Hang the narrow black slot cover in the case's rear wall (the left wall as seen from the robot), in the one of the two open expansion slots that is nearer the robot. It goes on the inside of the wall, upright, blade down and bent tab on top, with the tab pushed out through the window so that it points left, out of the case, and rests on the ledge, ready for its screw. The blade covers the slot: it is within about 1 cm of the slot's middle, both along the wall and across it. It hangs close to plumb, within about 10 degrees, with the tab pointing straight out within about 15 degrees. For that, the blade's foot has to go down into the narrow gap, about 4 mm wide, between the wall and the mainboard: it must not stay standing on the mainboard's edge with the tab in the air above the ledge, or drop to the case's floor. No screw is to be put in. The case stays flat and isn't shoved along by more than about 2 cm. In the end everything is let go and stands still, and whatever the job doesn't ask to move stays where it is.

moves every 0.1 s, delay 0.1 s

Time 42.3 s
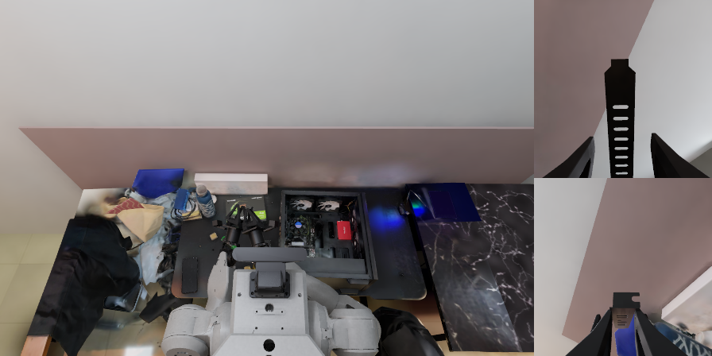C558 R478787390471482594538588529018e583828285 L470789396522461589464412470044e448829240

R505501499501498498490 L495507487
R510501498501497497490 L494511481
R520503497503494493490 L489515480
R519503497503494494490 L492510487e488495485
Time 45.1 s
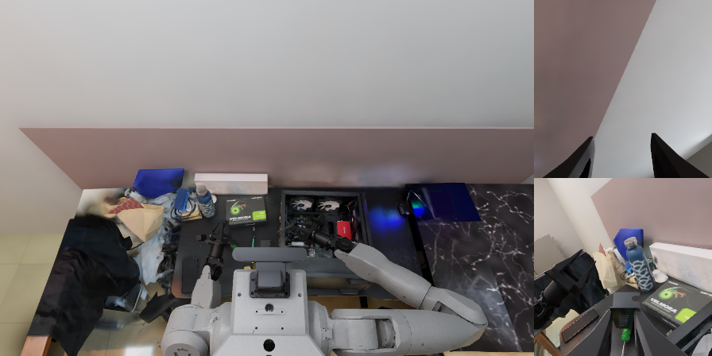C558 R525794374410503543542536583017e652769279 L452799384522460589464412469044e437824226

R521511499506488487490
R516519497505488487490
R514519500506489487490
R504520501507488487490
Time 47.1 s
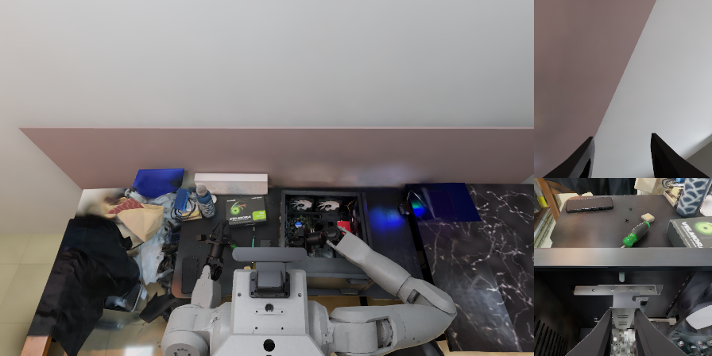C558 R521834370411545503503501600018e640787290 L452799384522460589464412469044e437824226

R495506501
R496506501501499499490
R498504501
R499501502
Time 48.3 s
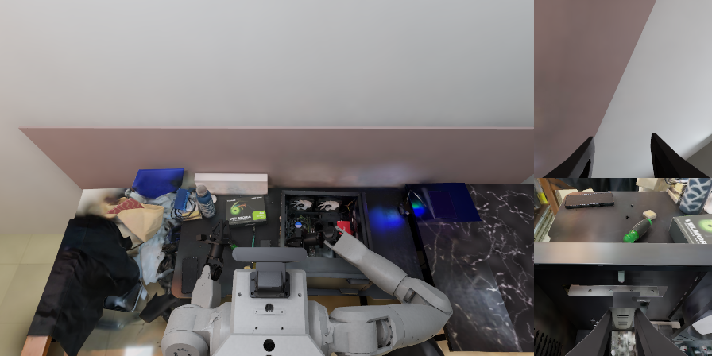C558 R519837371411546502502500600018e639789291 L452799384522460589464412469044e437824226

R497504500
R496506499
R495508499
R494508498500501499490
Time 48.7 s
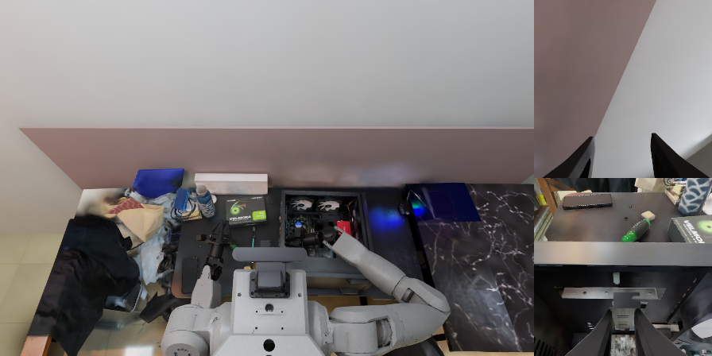C558 R517838371411545502503500600018e637790291 L452799384522460589464412469044e437824226

R496504499
R495503498500500498490
R493503498499500496490
R491502498499500495490
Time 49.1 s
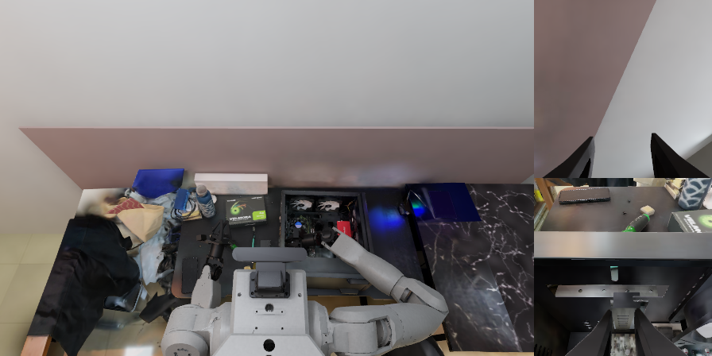C558 R517841371412548503504500600018e636791292 L452799384522460589464412469044e437824226

R491500499500499495490
R493500500501499497490
R494502500501500498490
R495505499
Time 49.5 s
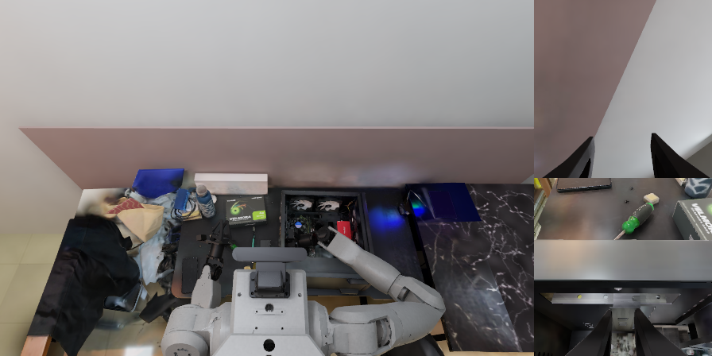C558 R514843371416554503503500600018e635793293 L452799384522460589464412469044e437824226

R496507498500500498490
R497504498
R497502498
R497501498
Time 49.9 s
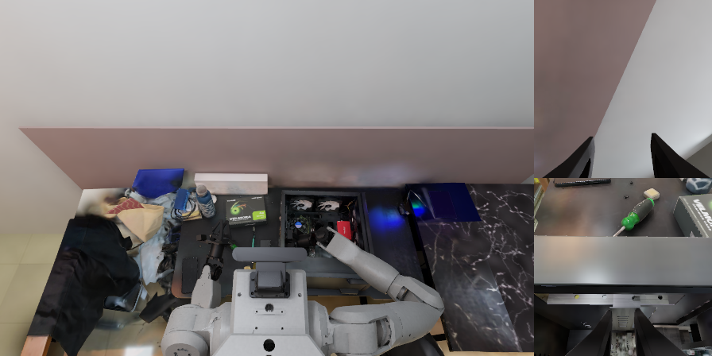C558 R514844371417555503503499600018e635793294 L452799384522460589464412469044e437824226

R497501498
R497501498
R497501498
R497501498
R497501498
R497501498499500501521
R497501498499500501521
R497501498500500500518
R497501500
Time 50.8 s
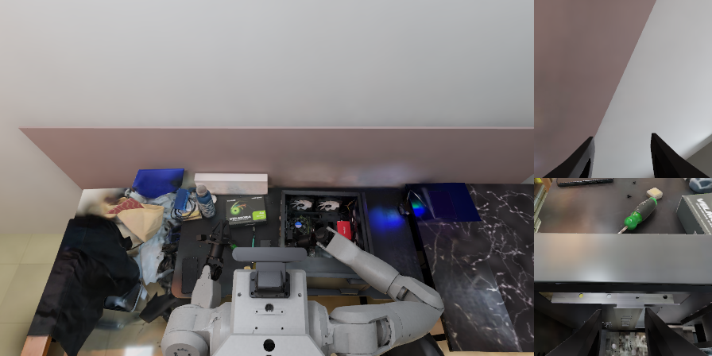C558 R514844370417556502503500600036e635793294 L452799384522460589464412469044e437824226

R497500500
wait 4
R502500500
R505499500
R515495499
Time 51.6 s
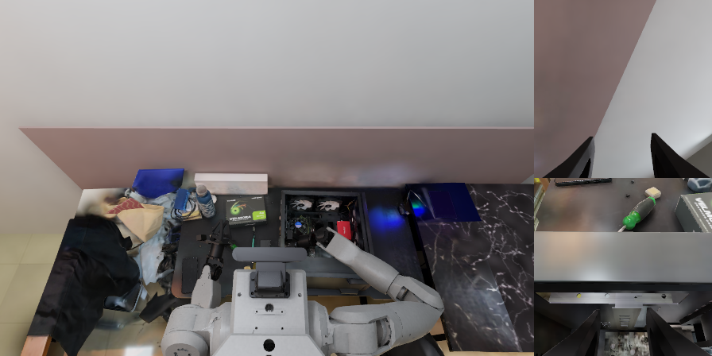C558 R514844371417556503503500600036e635792293 L452799384522460589464412469044e437824226

R524491498
R533481499
R538472500
R535460498
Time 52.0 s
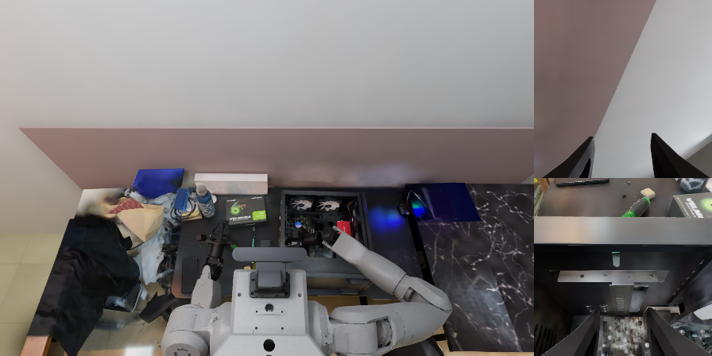C558 R521839371417555504504499600037e640787292 L452799384522460589464412469044e437824226

R533453498e523467488
R520470498e513481491
R509492497
R501506492
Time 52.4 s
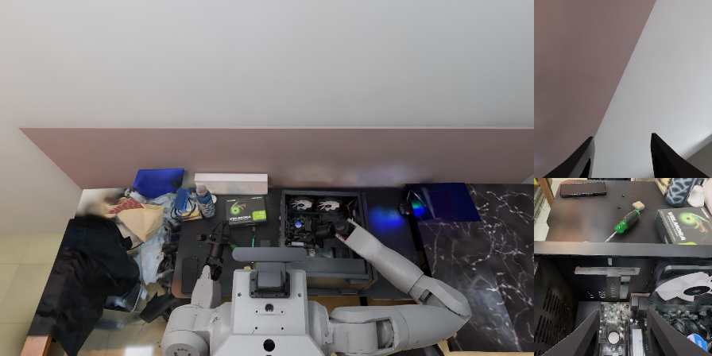C558 R531824372417555505504497600037e647777288 L452799384522460589464412469044e437824226

R501503495
R502500498
R502499500
hold
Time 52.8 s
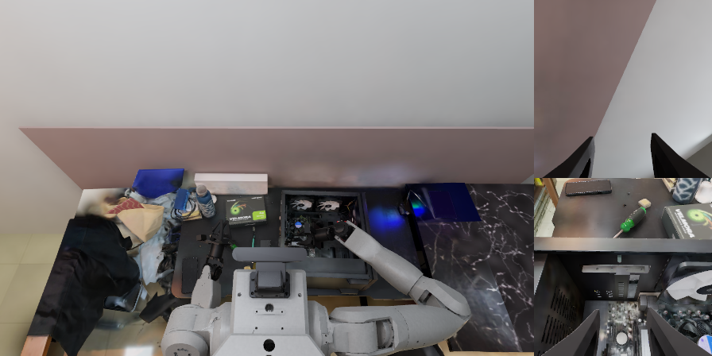C558 R531825371417555504503498600037e647777288 L452799384522460589464412469044e437824226

hold
hold
hold
hold
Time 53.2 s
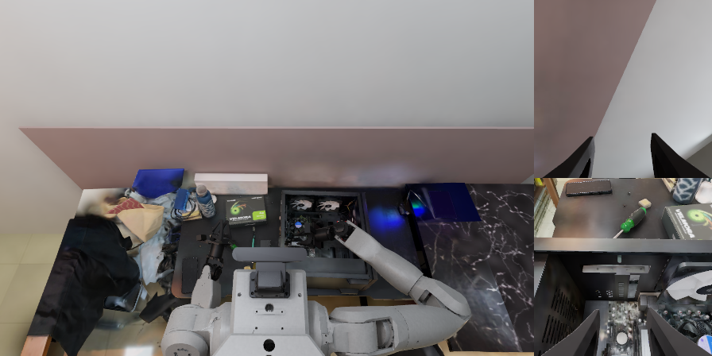C558 R531825371417555504503499600037e647777288 L452799384522460589464412469044e437824226

hold
hold
hold
hold
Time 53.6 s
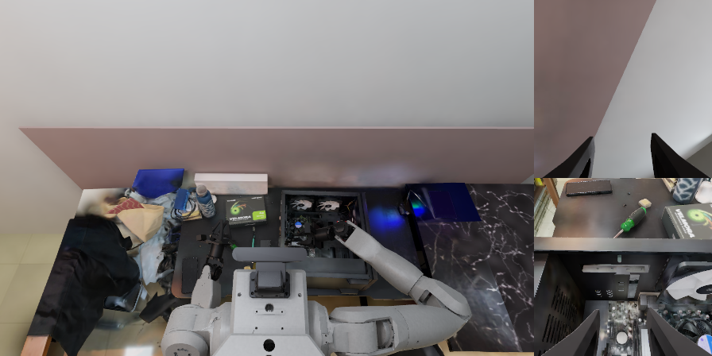C558 R531825371417555504503499600037e647777288 L452799384522460589464412469044e437824226

hold
hold
hold
hold
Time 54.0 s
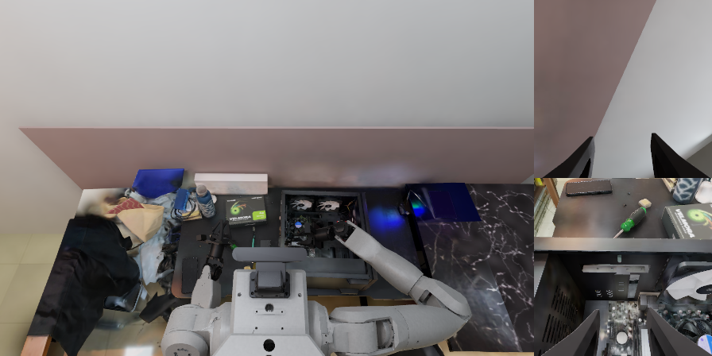C558 R531825371417555504503499600037e647777288 L452799384522460589464412469044e437824226

done
